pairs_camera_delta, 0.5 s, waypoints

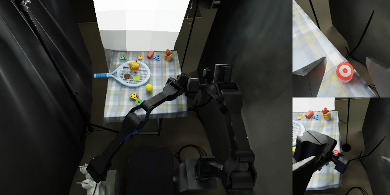R 273 -70 804, -1 -30 95, 100 2 2, 86. L 237 -66 1078, 44 -19 88, 82 49 -31, 57. Camera 927, 0 -53 -85

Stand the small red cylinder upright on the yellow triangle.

R: position x=+0 y=+0 z=+0 rotation rx=+0.1 ry=+0.1 rz=+0.0 | L: position x=-2 y=+16 z=+28 grip=-6
